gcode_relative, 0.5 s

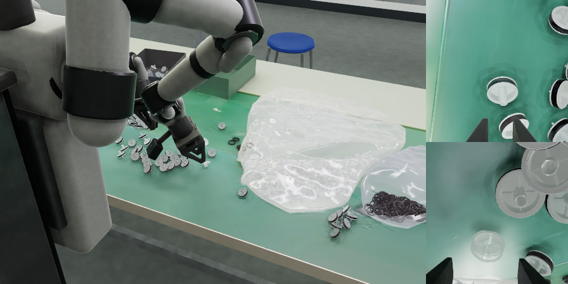R 380 -95 41, 27 -36 -89, 76 65 -3, 39. L 441 84 56, -16 -37 -91, -97 -13 22, 14. Camera -441 -506 692, 76 34 -55, 41 -91 0

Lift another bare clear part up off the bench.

T1 G91 G1 X-0.5 Y0.6 Z-0.4 A0.1 B0.2 C0.2 S38.5
T2 G91 G1 X0.3 Y0.0 Z0.2 A0.0 B0.0 C0.0 S15.1
